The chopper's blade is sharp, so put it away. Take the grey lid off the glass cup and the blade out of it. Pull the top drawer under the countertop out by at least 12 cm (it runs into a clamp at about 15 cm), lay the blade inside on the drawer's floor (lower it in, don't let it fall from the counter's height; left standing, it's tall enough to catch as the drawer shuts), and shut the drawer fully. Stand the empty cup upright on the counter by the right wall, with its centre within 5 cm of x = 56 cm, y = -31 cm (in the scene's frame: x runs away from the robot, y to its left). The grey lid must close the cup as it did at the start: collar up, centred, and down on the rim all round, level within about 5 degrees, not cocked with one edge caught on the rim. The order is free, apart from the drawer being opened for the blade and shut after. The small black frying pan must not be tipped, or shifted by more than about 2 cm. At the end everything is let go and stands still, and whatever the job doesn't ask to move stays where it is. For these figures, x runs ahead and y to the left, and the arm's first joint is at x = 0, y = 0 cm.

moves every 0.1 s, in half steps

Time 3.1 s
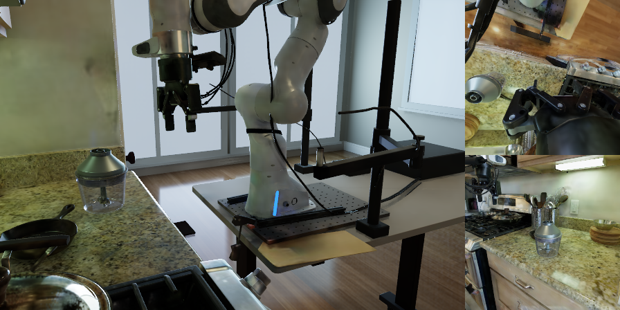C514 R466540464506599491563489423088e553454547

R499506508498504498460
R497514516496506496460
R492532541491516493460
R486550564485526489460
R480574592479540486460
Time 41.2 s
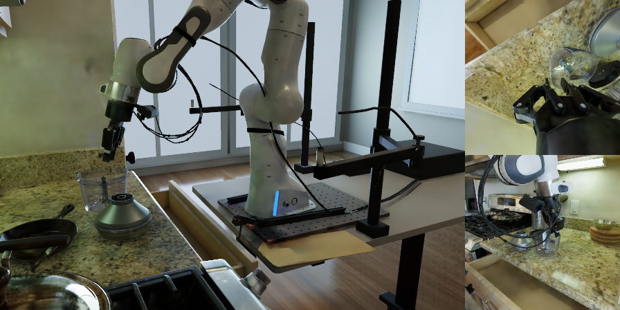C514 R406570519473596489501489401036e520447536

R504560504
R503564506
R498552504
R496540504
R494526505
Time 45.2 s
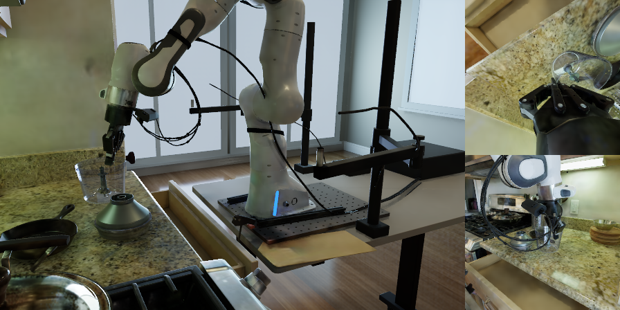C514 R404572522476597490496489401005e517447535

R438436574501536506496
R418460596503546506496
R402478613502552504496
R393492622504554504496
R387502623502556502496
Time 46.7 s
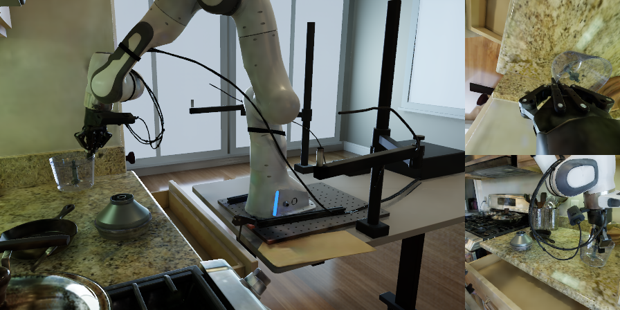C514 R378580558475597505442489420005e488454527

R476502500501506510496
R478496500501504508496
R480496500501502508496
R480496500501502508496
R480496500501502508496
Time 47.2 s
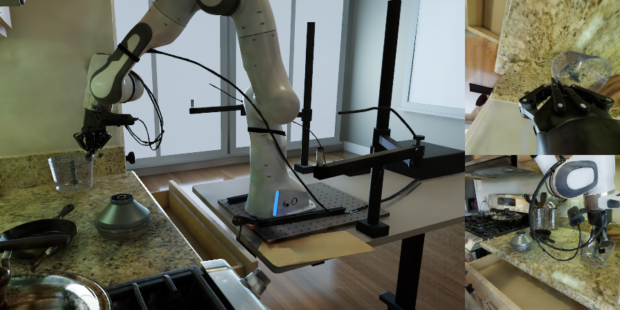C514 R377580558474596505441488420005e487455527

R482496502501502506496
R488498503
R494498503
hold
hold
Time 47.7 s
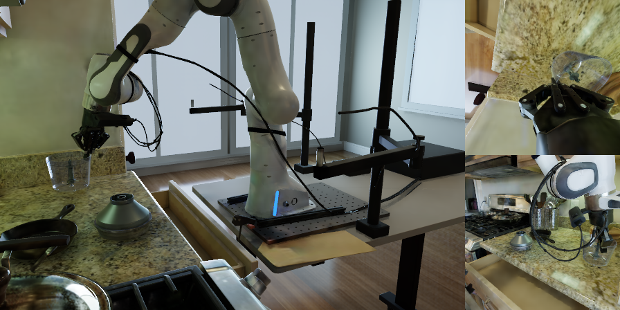C514 R375579558472596506441487420005e486455527

hold
hold
R500500498500502500528
R500500500500500500528
R502500500500500500525
R504502500500500500516
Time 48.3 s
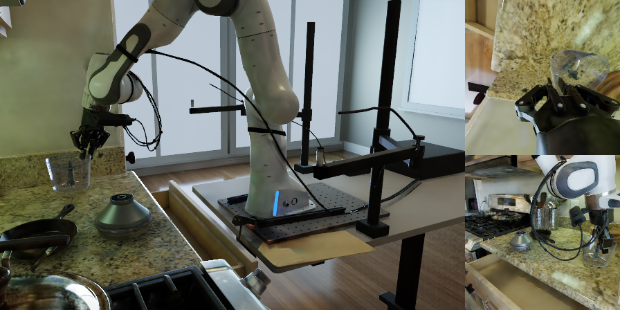C514 R374579558471596506440487421028e486455527

R506504499500500500508
R506504499
R506504499
R506504499
R506504499
R504502498
hold
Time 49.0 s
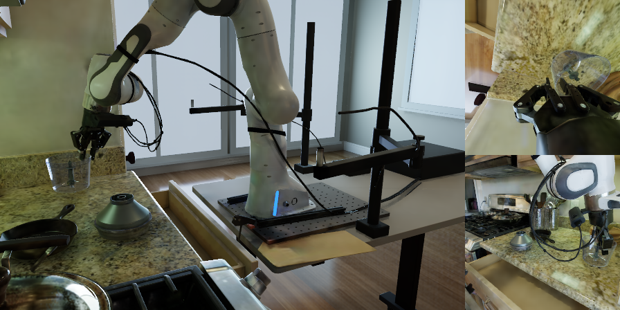C514 R375580559471596506440487421032e486455527

hold
R500486498
R500476498
R500452496500500498500
R499430494500502498500
R495428484497514488500
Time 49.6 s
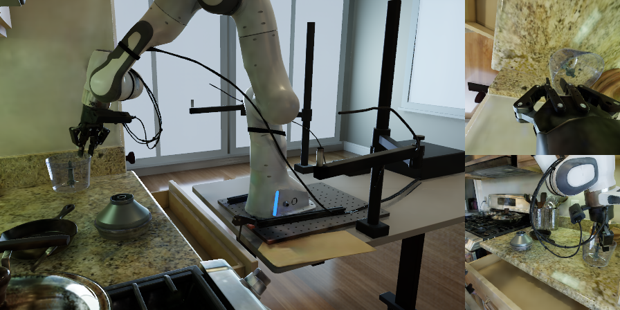C514 R374576558470595506440486421032e488454528

R490436475492526481500
R476460460489544469500
R463482451488556461500
R456498456490556461500
R451510464495554462500
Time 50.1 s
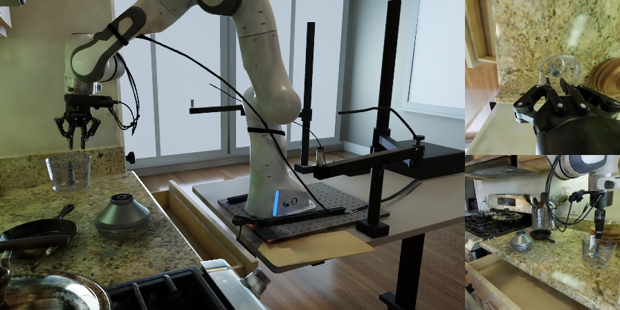C514 R371568548487599501418490443032e486455525

R456516478497542470500
R465514487498532476500
R476508496501518484500
R486502503501510488500
R493496507501506492500
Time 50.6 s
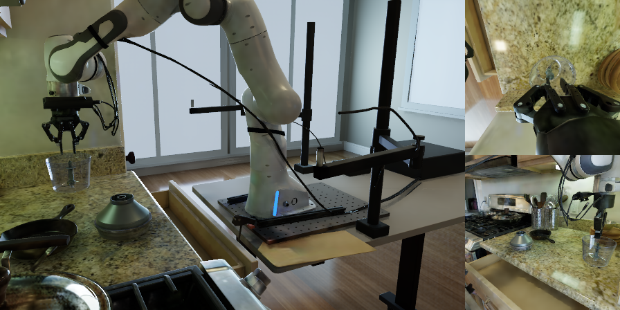C514 R366571544497600500410497456032e477461522

R497494506501504494500
R499494506501504494500
R500496504501502494500
R498498504
R498500502
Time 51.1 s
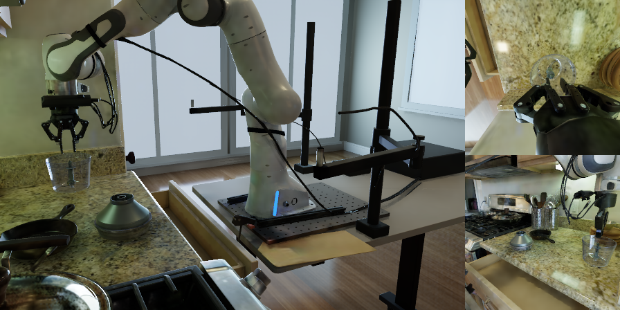C514 R366570545499600500410499457032e476461522

hold
hold
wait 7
R502506498
R502514498
R504532498
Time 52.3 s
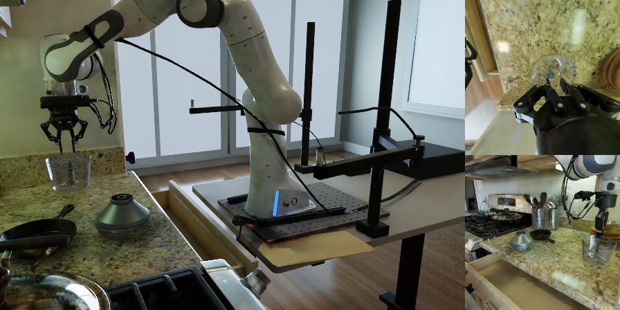C514 R366570545500600501409500458032e475462521

R506550497
R506558497
R502560498
R498548498
R496534498
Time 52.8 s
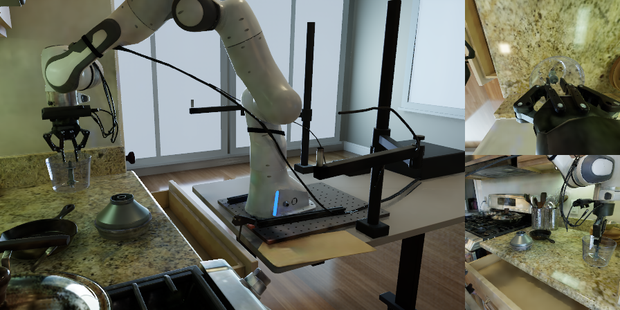C514 R367578545502600501409502459032e472464520

R496520498500496504500
R496512498499496506500
R496508498499496506500
R496508498499496506500
R496508498500494504500
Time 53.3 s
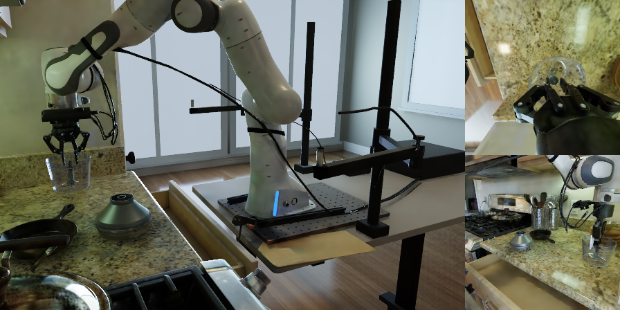C514 R367580545502600501409502460032e472465520

R498508498500494504500
R498508498500496504500
R500506500
hold
hold
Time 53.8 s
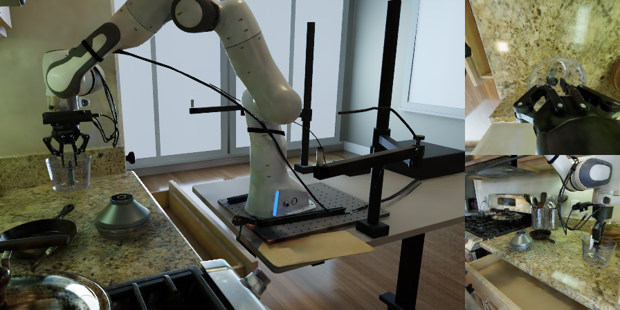C514 R366581545500600501409500458032e472465519

R500496500
R500496500
R500494500
R500494500
R500494500
R502496500
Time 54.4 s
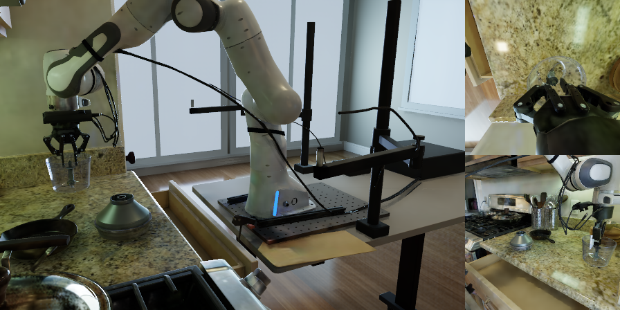C514 R366581545500600501409500458032e472465520

hold
hold
hold
hold
R504502500500500498468
R502500500500500498468
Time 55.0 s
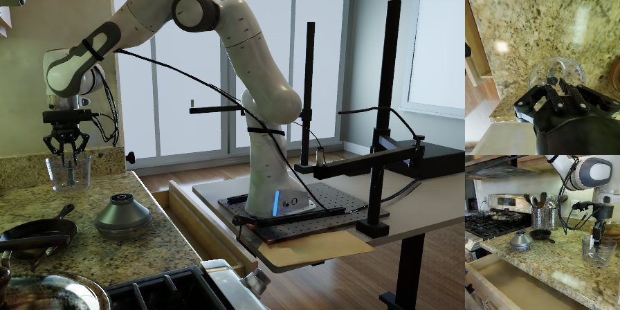C514 R366581545499600501409500458025e472464520

R502500500500500498471
R502500500500500498480
R502500500500500498489
R502500500500500498489
R502500500500500498489
hold
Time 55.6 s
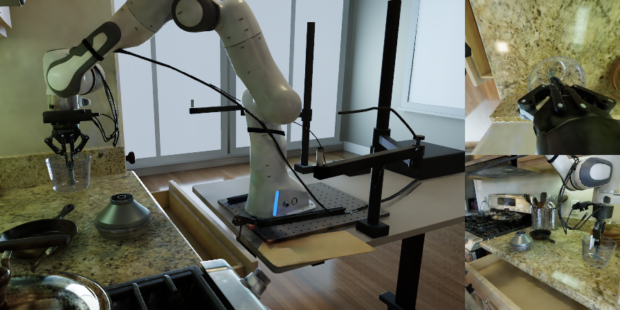C514 R366581545500600501409500458012e472464520

hold
hold
hold
R500490500
R500478500
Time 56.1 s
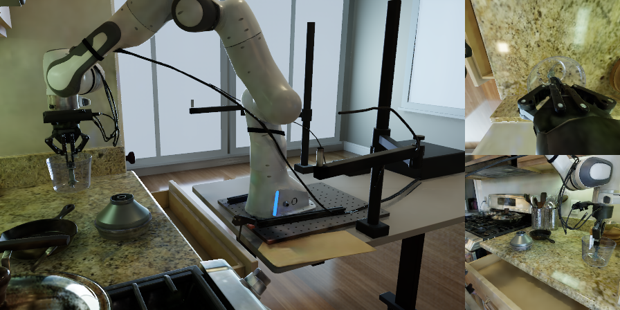C514 R367580544501600500409501458012e472464520

R502458500
R504442502
R506426503
R507416505
R505398506
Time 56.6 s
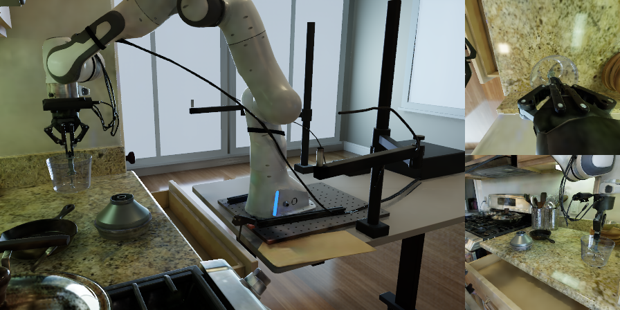C514 R368570544501600498410500457012e476461522

R502382504
R506378503504500502490
R510382501502498502490
R526406502500488502490
R540430502496480500490
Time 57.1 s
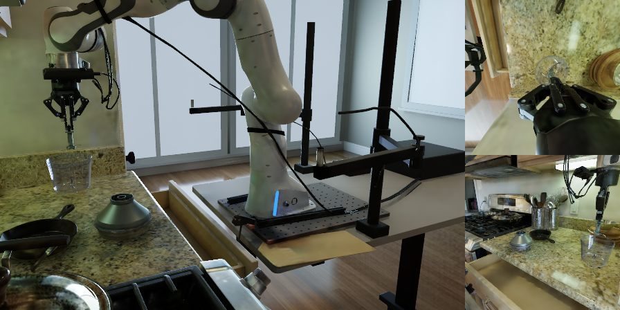C514 R370550544501600497412499453011e485456524

R566462502490462501490
R591486502484448501490
R618504499478434502490
R636512498472424501490
R654520490464422503490
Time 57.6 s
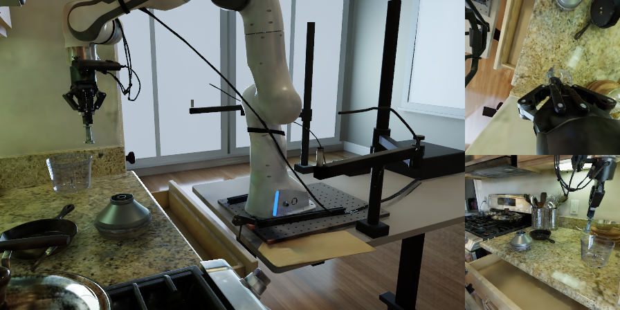C514 R387547545506599487435494424011e496451530

R663528485458422506490
R668542475453430508490
R670552469451436509490
R665564463449448511490
R661570459449456511490
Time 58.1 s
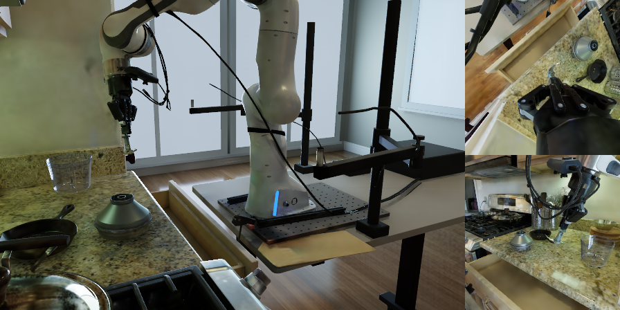C514 R417556542517592465473470408011e512447537

R655576456447464511490
R650580454447470511490
R635586456451476510490
R621590459455480510490
R591594462461486510490
